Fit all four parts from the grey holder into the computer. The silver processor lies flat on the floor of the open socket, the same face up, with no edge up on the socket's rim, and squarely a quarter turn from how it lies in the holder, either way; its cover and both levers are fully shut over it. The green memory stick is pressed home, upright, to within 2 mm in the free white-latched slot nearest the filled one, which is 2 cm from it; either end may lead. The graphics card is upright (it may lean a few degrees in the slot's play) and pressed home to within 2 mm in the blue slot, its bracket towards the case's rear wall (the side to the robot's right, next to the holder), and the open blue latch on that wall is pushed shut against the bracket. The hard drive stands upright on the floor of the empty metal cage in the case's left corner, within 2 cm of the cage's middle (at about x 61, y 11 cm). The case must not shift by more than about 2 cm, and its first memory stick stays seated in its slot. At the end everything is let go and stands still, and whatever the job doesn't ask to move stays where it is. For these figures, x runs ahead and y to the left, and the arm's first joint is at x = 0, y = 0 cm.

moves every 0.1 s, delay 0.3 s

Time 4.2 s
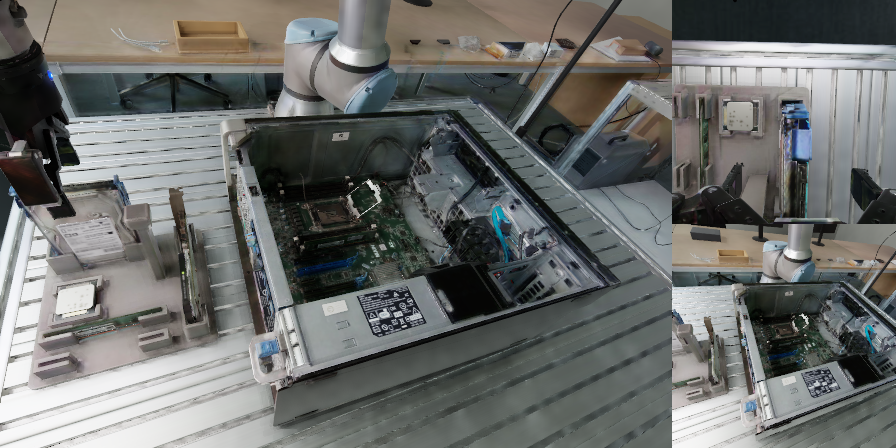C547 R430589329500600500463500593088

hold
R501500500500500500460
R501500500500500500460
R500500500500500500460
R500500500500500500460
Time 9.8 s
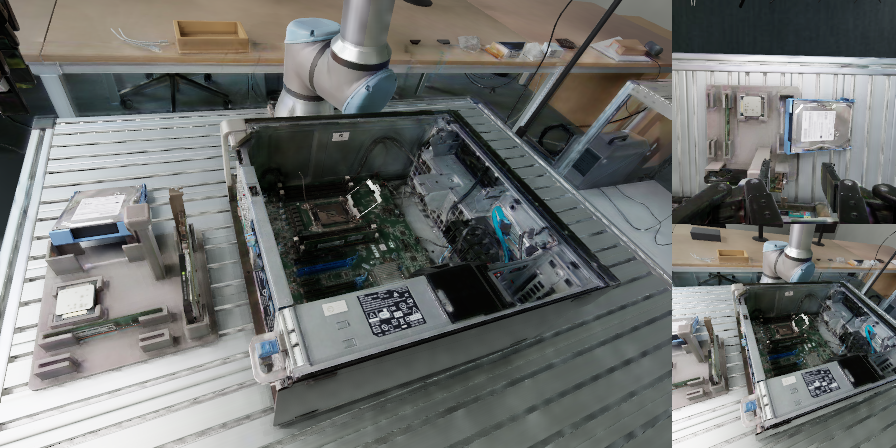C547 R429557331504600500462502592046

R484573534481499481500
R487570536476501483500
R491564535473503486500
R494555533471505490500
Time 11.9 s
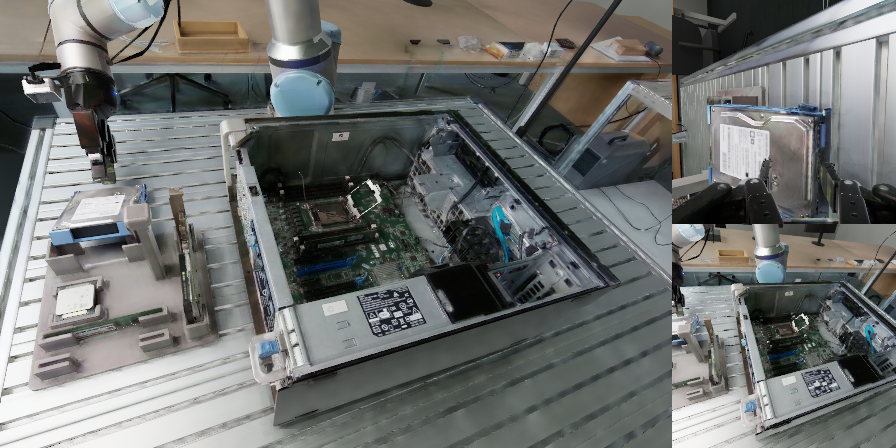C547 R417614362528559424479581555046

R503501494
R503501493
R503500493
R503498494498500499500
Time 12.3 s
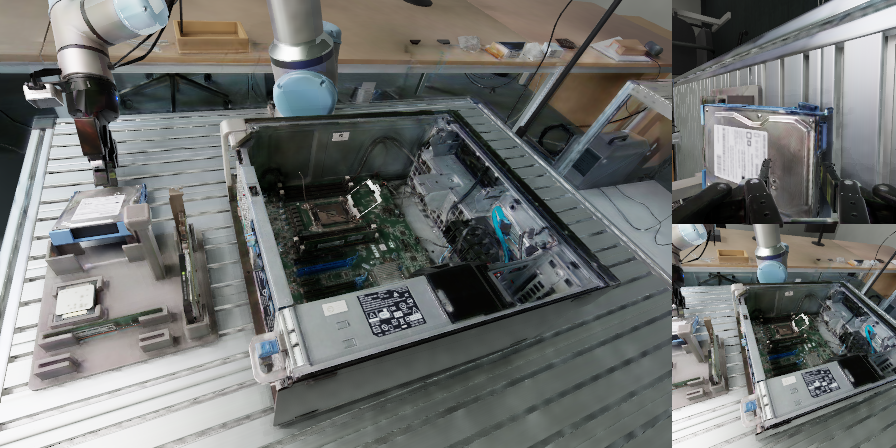C547 R419616359527561426478579557046

R503498494
R503498495498500499500
R503497494497500498500
R504495492495499498500
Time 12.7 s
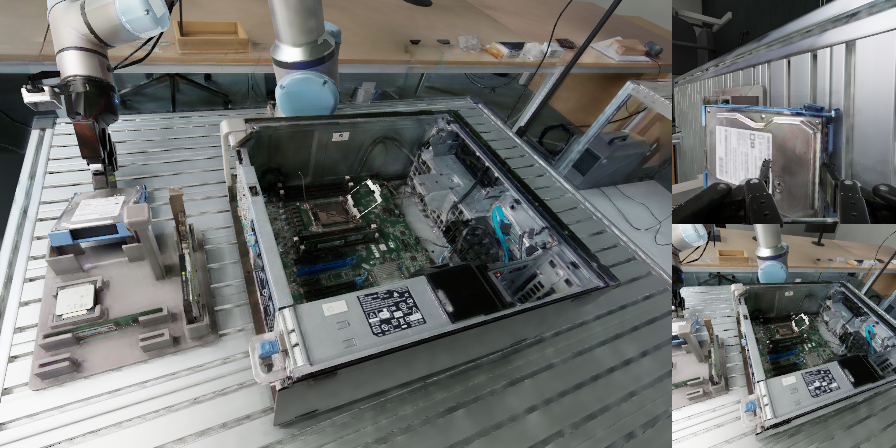C547 R419615357527561425479580557046

R504493491494499498500
R503493491494500498500
R502496494496500498500
R501498497
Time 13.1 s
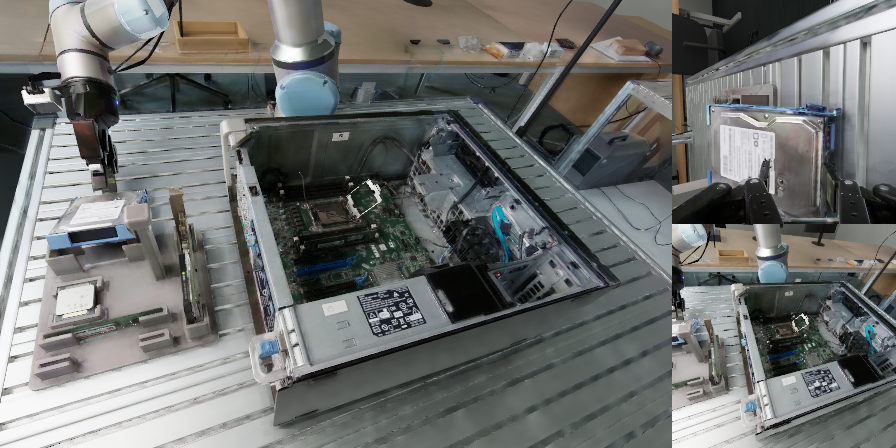C547 R420614355529557423480583553046

hold
hold
hold
hold
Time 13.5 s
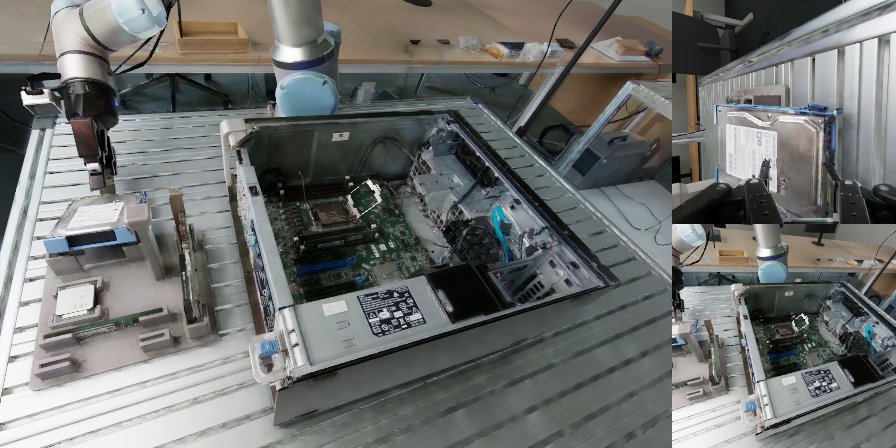C547 R421612353530552420482585549046

R501503499
R501506498
R501507498
R502506498
R503506497
R503506497
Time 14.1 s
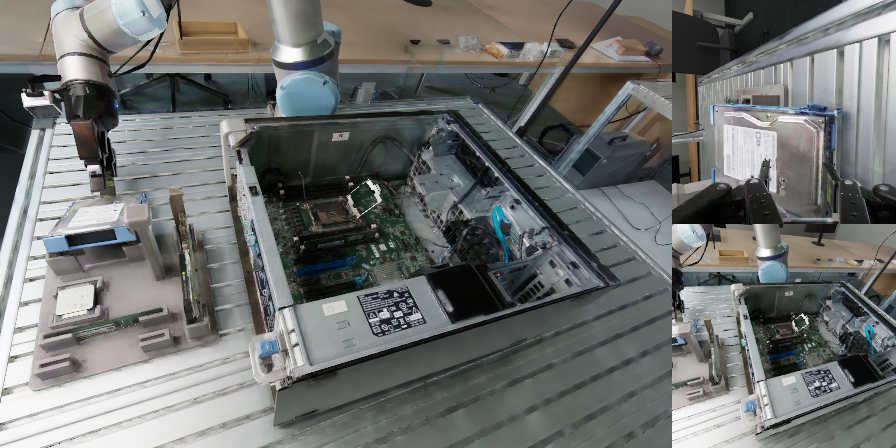C547 R421613353530553420481585549046

R503503496
R502500496
R502499495
R502499496499500499500
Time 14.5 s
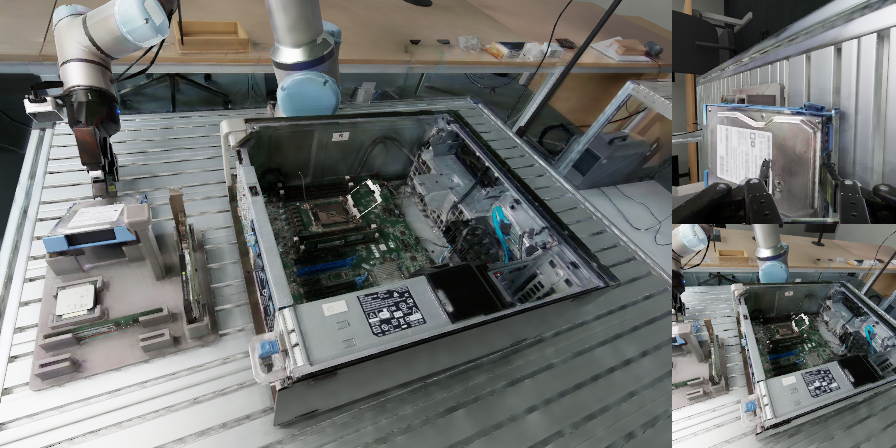C547 R422615352530553420481585549046

R502496495497500499500
R502494494496500498500
R502492494495500498500
R502492495494500498500
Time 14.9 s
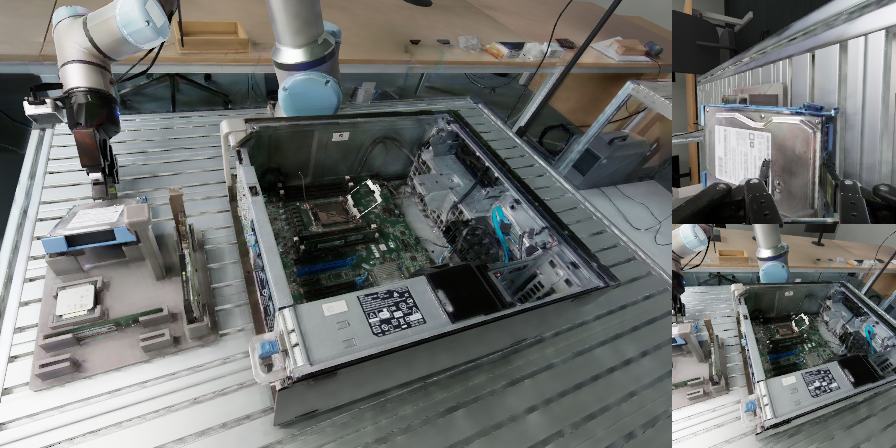C547 R422615351530552420482585549046

R501495497496500499500
R499498499
hold
hold
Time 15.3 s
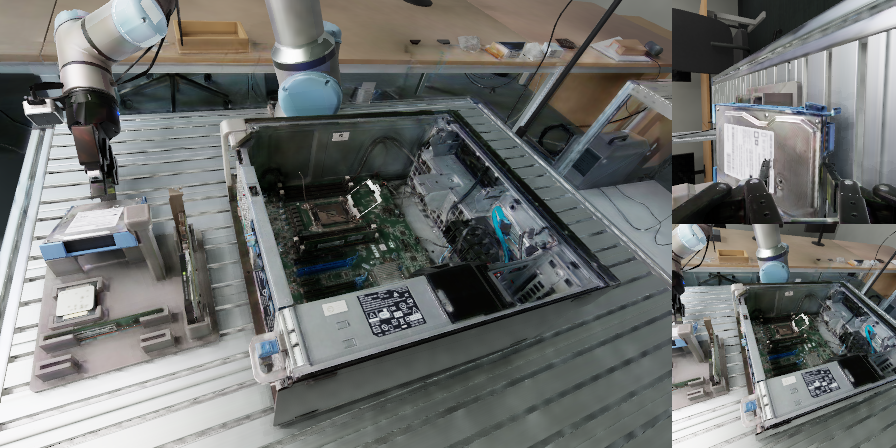C547 R423612349532546417484589543046

hold
R500496500498500499500
R501493500496500498500
R500489500495501498500
R500489500495501499500
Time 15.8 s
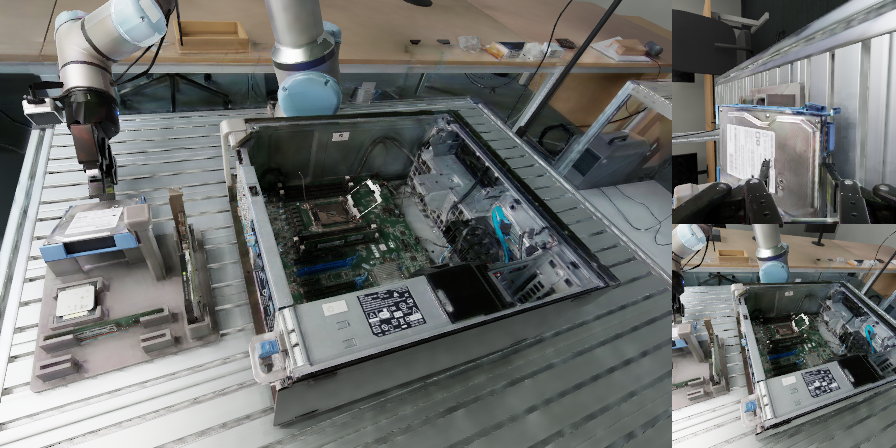C547 R423612348532545417484589543046

R500489499494500499500
R501489498493500498500
R500489498493500497500
R500490498493501497500
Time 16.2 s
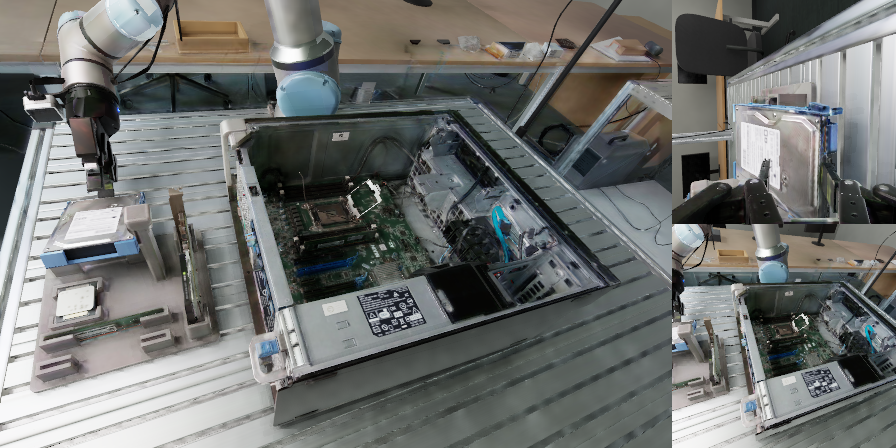C547 R424608348532540414486592537046

R500491497493500498500
R501491495493500498500
R501494496495500498500
R502497496497500498500
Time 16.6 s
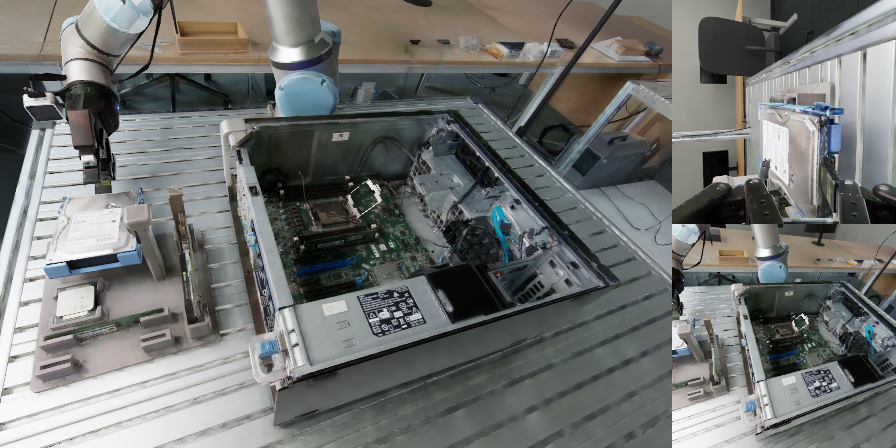C547 R424605348533531411489595529046

R501500497498500499500
R501499497497500499500
R501499498
R501499498497500499500
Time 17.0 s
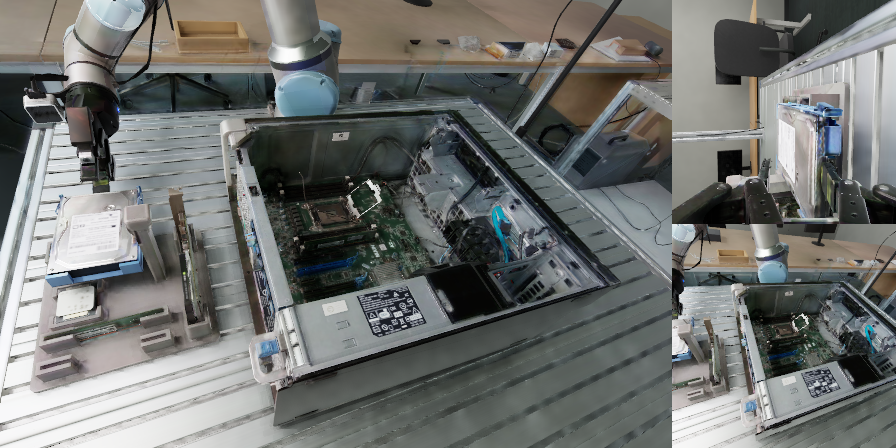C547 R424603346534525409491597524046

R501500497
R501500498
hold
hold
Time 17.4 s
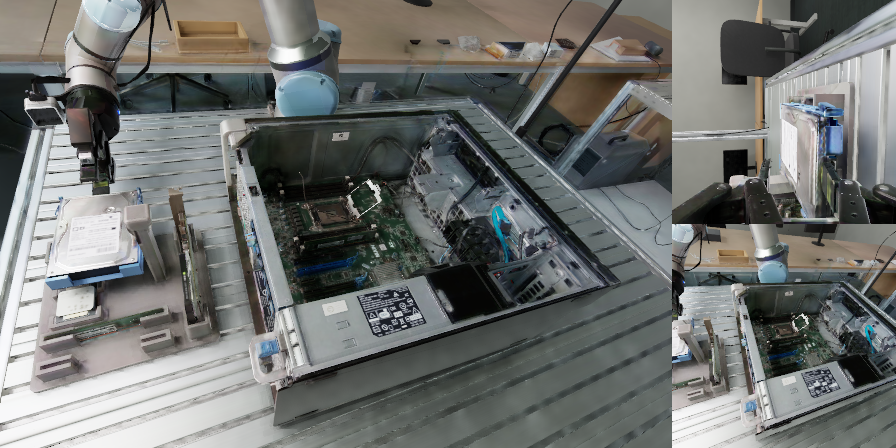C547 R425602345534522409492598520046

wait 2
R500501501
hold
R500502501
R501503501
R501503502
R500503502
R500503502
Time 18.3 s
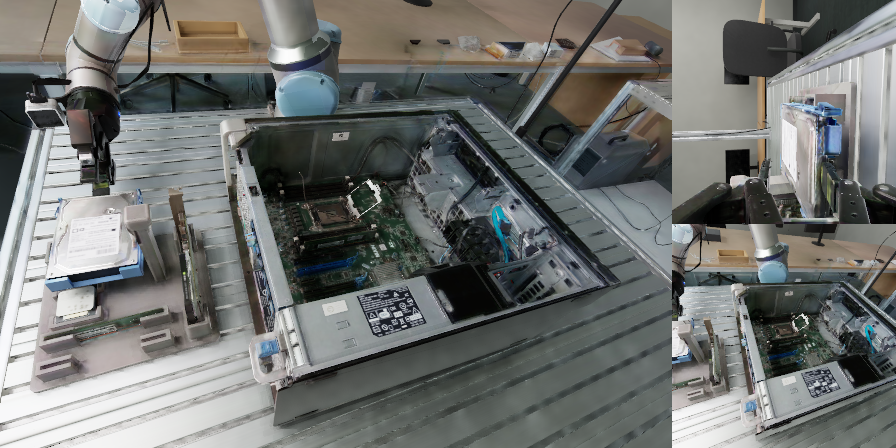C547 R425603345534521409493598520046

R500503502
R500503502
R500503502499500500500
R500503501
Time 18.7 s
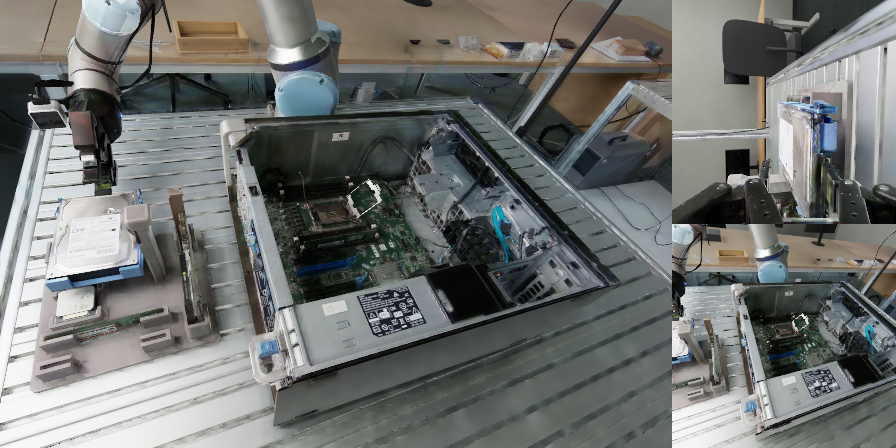C547 R425603346534521409493598520046

R500503501
R498503500
R498503500
R499503500499500500500
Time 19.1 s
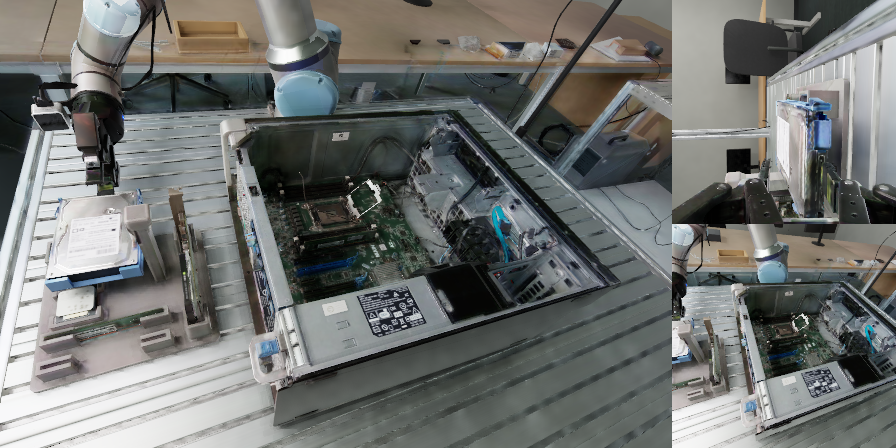C547 R425605346535520408493598519046

R499503500
R499503500
R498503500
R499503500
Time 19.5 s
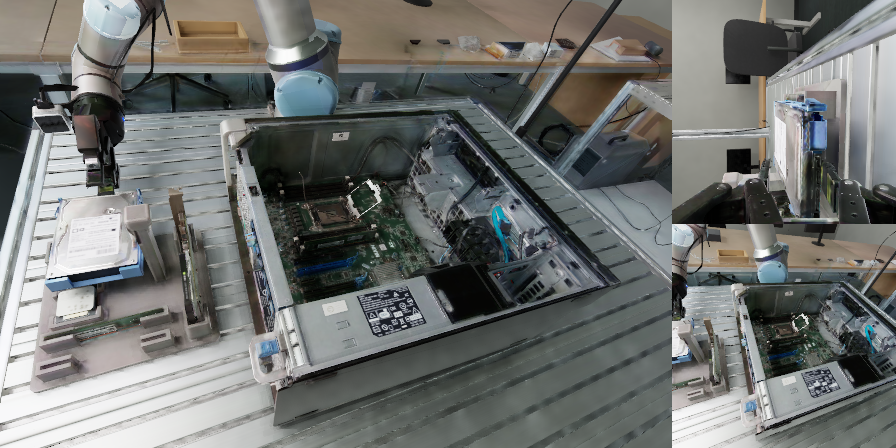C547 R425606346535520408493598518046

R499503500499500500500
R499502500
hold
R499501499
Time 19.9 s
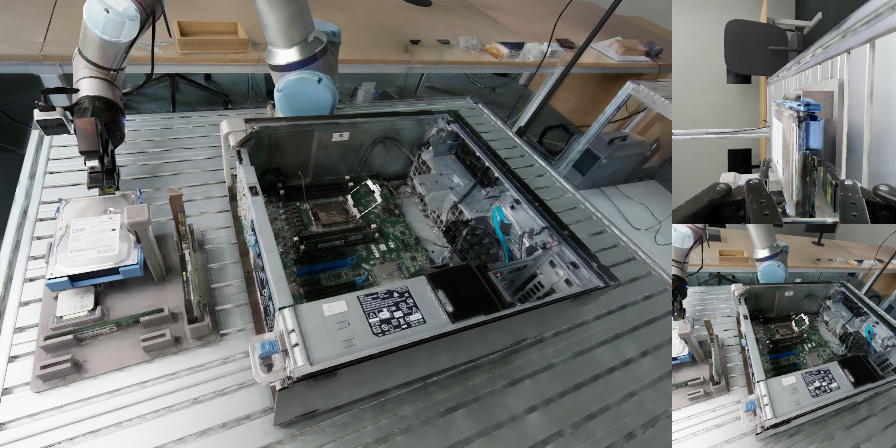C547 R425606346535519408493598518046

R500502498499500499500
R500502498
R501502497
R501501497
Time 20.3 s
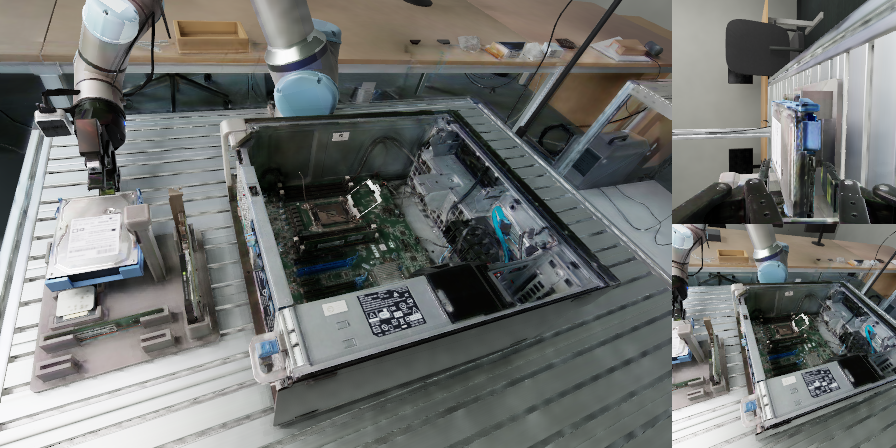C547 R425607346535519408493598517046

R501502497
R501501498499500500500
R502501498
R502500497
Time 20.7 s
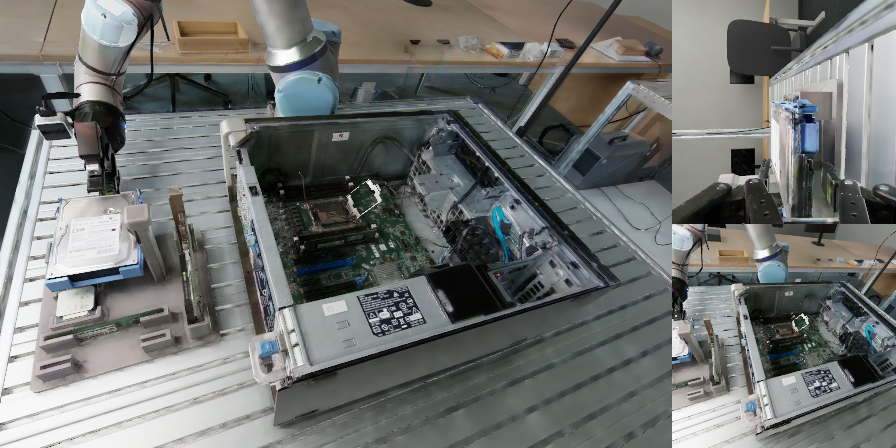C547 R425608345535518408494598517046

R501500497499500499500
R502500497
R501500497
R502500497
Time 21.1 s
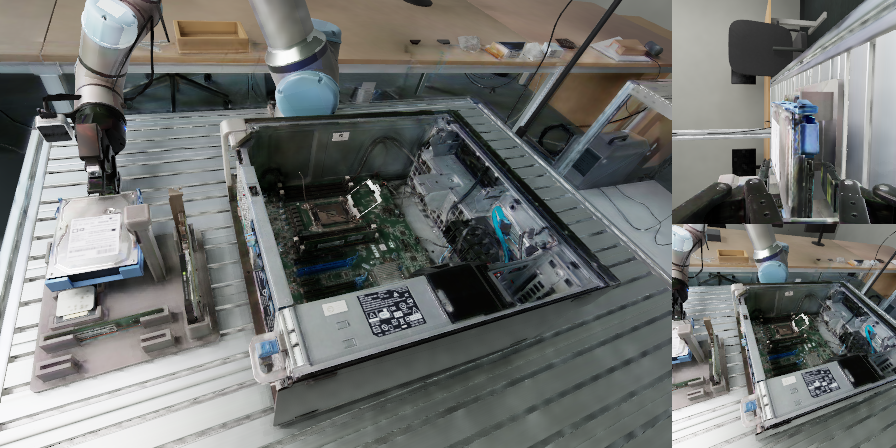C547 R426608345535517408494599516046

R501500497499500500500
R502500497
R501500497
R501500498499499500500
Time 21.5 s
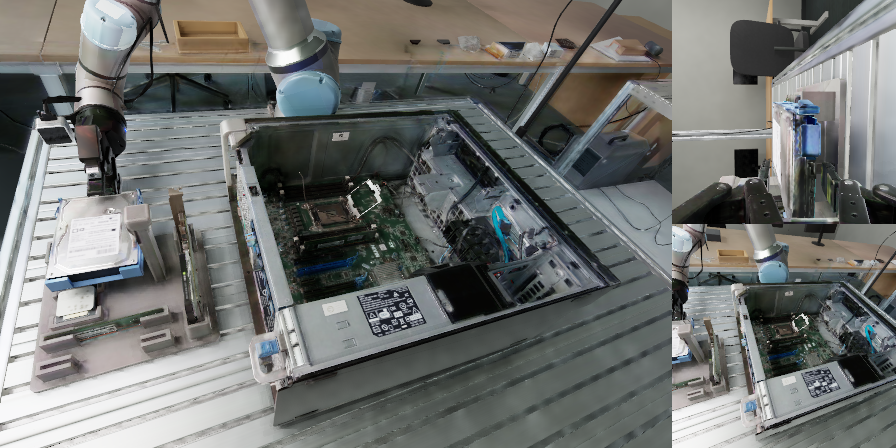C547 R426608344535516408495599515046

R501499498498499499500
R501499498
R502498497498500499500
R501498497
